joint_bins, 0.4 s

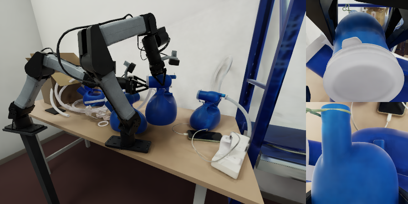R joints -29 64 84 -89 7 45, 165 -426 269, 24 -27 -93, -95 -28 -16, 65. L joints -79 130 104 20 -6 -1, 145 -351 247, 29 -95 -9, -96 -29 0, 93. Camera -431 -527 369, 92 22 -33, 23 -97 0

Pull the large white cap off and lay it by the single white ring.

128 128 128 128 128 128 64 128 128 127 129 128 128 244
